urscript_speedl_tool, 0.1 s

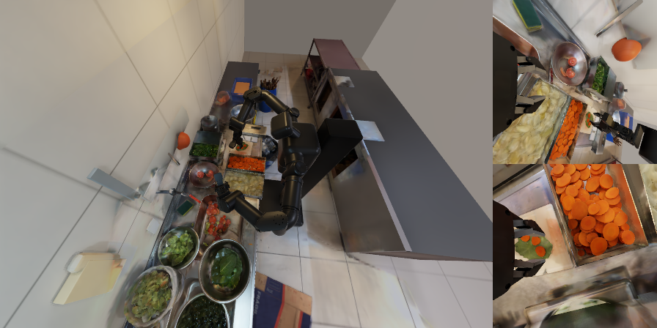R -68 1101 895, -3 100 6, -90 -5 43, 50. L -165 954 428, -23 71 67, 94 0 33, 49. Camera 1185, 1 85 53, 100 -1 0

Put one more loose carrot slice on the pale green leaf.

speedl(in_tool([0.083, -0.024, -0.015, -0.16, -0.05, -1.34]), a=5) # right
rq_move(135) # right
speedl(in_tool([0.000, 0.000, 0.000, 0.00, 0.00, 0.00]), a=5) # left
rq_move(135) # left
